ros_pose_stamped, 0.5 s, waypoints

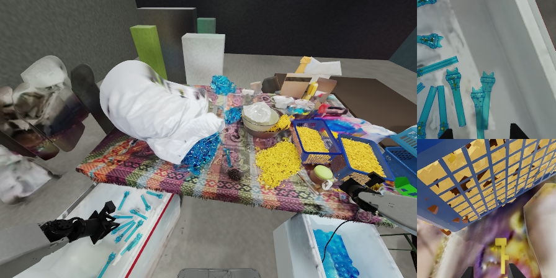R 468 -621 64, 58 -50 -64, -75 -64 -17, 21. L 326 481 1, 35 -31 -88, -66 -75 0, 35. Base. Camera 161 59 715, 69 0 -72, 0 -100 0
right_pose: {position: {x: 0.4677, y: -0.6211, z: 0.0637}, orientation: {x: 0.807, y: -0.412, z: 0.410, w: 0.102}}
right_gripper: {position: 0.0210}
left_pose: {position: {x: 0.3260, y: 0.4812, z: 0.0009}, orientation: {x: 0.907, y: -0.343, z: 0.227, w: 0.086}}
left_gripper: {position: 0.0347}
base: {forward: 0.0000, left: 0.0000, turn_left: 0.000}

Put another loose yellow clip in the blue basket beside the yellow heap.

right_pose: {position: {x: 0.4795, y: -0.6374, z: 0.0267}, orientation: {x: 0.795, y: -0.430, z: 0.415, w: 0.104}}
right_gripper: {position: 0.0215}
left_pose: {position: {x: 0.3260, y: 0.4812, z: 0.0008}, orientation: {x: 0.907, y: -0.344, z: 0.227, w: 0.086}}
left_gripper: {position: 0.0355}
